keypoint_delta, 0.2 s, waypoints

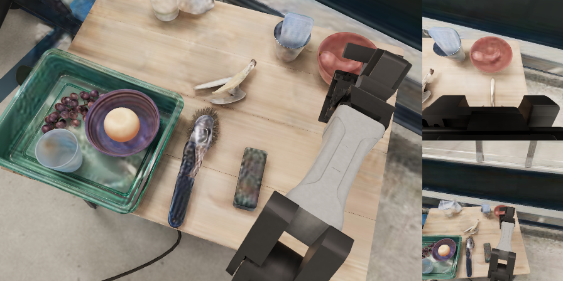R 261 682 337, 21 79 57, 95 -2 -32, 40. Camera 756, 0 92 39, 100 0 0

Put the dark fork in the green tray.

R506543524506494505497496507
